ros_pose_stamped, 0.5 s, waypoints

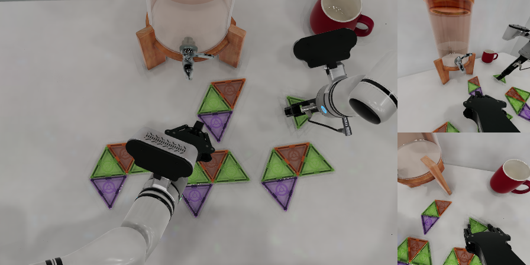R 438 -226 27, 25 4 -97, 16 -99 0, 59. L 406 -11 78, 70 -38 -61, -48 -88 -1, 0. Camera 169 14 928, 26 -3 -97, -11 -99 0
right_pose: {position: {x: 0.4384, y: -0.2263, z: 0.0271}, orientation: {x: -0.989, y: -0.078, z: -0.127, w: 0.010}}
right_gripper: {position: 0.0591}
left_pose: {position: {x: 0.4059, y: -0.0112, z: 0.0775}, orientation: {x: 0.869, y: -0.225, z: 0.428, w: 0.107}}
left_gripper: {position: 0.0000}

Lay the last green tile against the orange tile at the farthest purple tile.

right_pose: {position: {x: 0.4537, y: -0.1826, z: 0.0514}, orientation: {x: -0.988, y: 0.090, z: -0.125, w: 0.014}}
right_gripper: {position: 0.0532}
left_pose: {position: {x: 0.4060, y: -0.0112, z: 0.0776}, orientation: {x: 0.868, y: -0.225, z: 0.428, w: 0.108}}
